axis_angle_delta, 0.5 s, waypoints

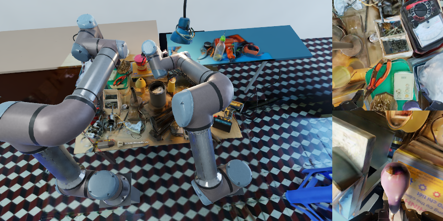R 761 2 185, 57 -20 -80, -31 85 -43, 20. L 637 305 269, 12 -3 -99, 26 97 0, 87. Camera -118 30 1006, 50 -3 -86, -8 -100 -1

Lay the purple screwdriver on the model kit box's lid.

right position: 0.8 -0.2 -2.0; rotation: -0.09 -0.87 0.48 0.1; gripper: 0.0
left position: 0.0 0.0 0.0; gripper: 8.8
